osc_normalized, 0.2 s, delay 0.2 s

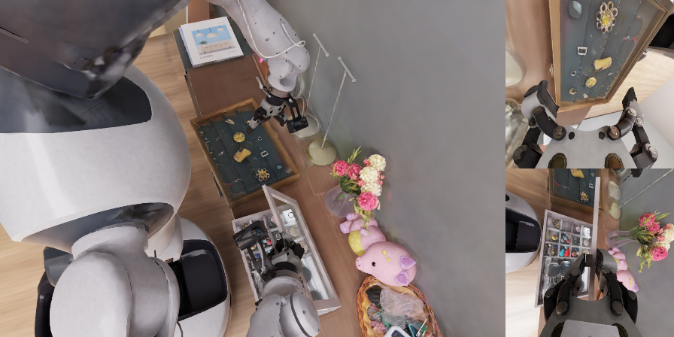R 287 -144 211, 30 73 -61, 86 6 50, 18. L 377 256 117, -32 -12 -94, -87 -36 34, 121. Camera 140 -361 978, 16 48 -86, 95 -31 0

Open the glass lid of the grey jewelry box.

[0.000, 0.000, 0.000, 0.000, 0.000, 0.000, 0.93, 0.000, 0.000, 0.000, 0.000, 0.000, 0.000, -1.00]
